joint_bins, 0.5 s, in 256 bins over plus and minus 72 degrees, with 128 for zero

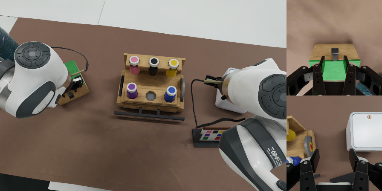R joints -1 -21 25 -141 -19 150 49, 513 -205 237, 55 -8 -83, -14 -99 0, 59. L joints -6 -16 -10 -147 15 140 121, 463 348 121, 19 17 -97, -59 81 3, 45. Camera 181 24 777, 42 4 -91, 13 -99 1

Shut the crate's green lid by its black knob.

128 128 128 128 128 128 128 173 127 127 129 128 128 127 128 128
